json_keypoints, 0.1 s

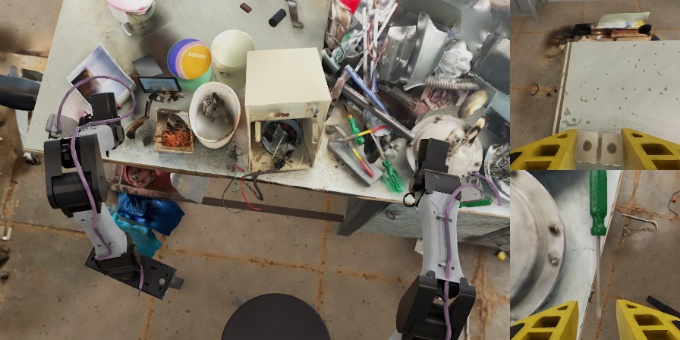R 426 -305 98, 24 -43 -87, -86 -51 2, 26. L 220 605 14, -25 80 -54, 96 29 -2, 28. Camera 29 -7 1267, 24 10 -97, 40 -92 0
{"right": {"points": [396.9, -252.7, 201.7, 445.6, -292.8, 97.1, 406.2, -316.5, 97.9]}, "left": {"points": [249.5, 508.6, 79.2, 242.7, 611.8, 13.7, 196.4, 597.9, 14.5]}}

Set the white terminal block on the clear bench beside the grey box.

{"right": {"points": [397.0, -252.8, 201.8, 445.1, -293.3, 97.2, 406.7, -316.2, 97.9]}, "left": {"points": [248.9, 509.7, 79.5, 236.2, 611.6, 14.8, 200.8, 600.8, 15.3]}}
